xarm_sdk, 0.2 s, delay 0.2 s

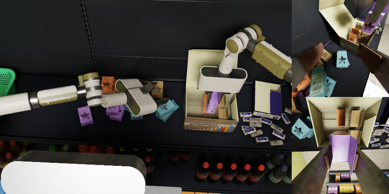R 550 -307 184, 3 0 -100, -4 -100 0, 28. L 567 -101 188, 52 -67 -53, -81 -58 -7, 75. Camera -61 -82 1083, 56 3 -83, 5 -100 0
right.set_servo_cartesian([550.2, -306.7, 183.8, -179.9, -1.6, -2.2])
right.set_gripper_position(285)
left.set_servo_cartesian([567.1, -101.3, 187.6, -172.7, -57.6, -60.5])
left.set_gripper_position(755)

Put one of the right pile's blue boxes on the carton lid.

right.set_gripper_position(262)
left.set_servo_cartesian([555.9, -91.5, 101.6, -179.8, -36.3, -46.4])
left.set_gripper_position(742)
